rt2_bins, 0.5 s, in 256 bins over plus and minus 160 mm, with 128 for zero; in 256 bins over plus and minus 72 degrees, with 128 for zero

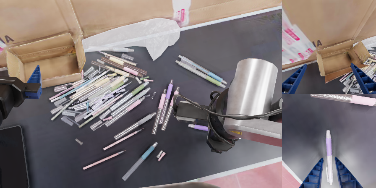R 266 -235 12, 0 0 -100, 95 -32 0, 26. L 428 204 144, 77 -16 -62, -18 -98 3, 101. Camera 146 -36 822, 28 -3 -96, -12 -99 0

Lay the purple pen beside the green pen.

0 128 128 136 128 128 128 255 111 112 117 130 130 116 183
